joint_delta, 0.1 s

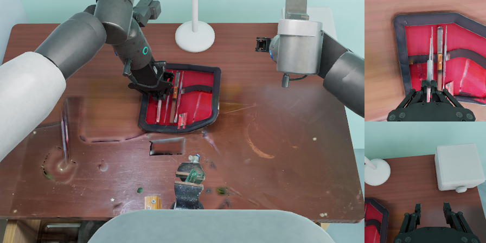R joints 73 30 -76 -82 117 29 -66, 630 -140 132, 67 -4 -74, -7 -100 -1, 39. L joints -82 13 95 -39 -143 64 40, 580 90 36, 7 -22 -97, -12 -97 21, 6. Camera -1 4 857, 53 4 -84, 3 -100 -3

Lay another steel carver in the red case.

R500500500500500500500501 L504484501527502509492494
